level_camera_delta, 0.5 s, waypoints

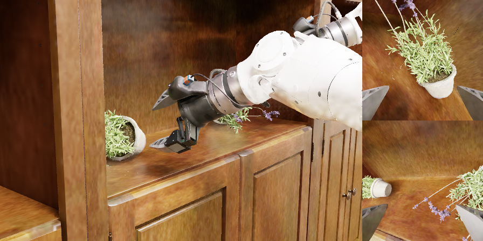R 230 95 1188, -90 42 10, 27 37 89, 87. L -47 186 892, -76 44 48, 3 -71 71, 86. Camera 284, 0 19 98, 100 0 0

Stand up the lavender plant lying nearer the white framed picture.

L458493543524475477500
